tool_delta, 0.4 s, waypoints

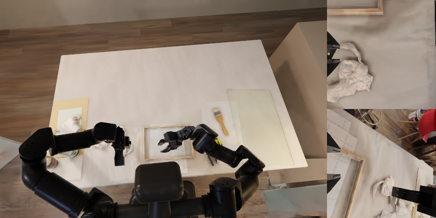R -23 1076 225, -71 65 -27, -35 0 94, 34. L -236 1091 235, 1 100 0, -100 1 -7, 16. Camera 1184, -1 92 40, 100 1 0

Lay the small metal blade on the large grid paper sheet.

R502499500500500500499 L520421503500500578484
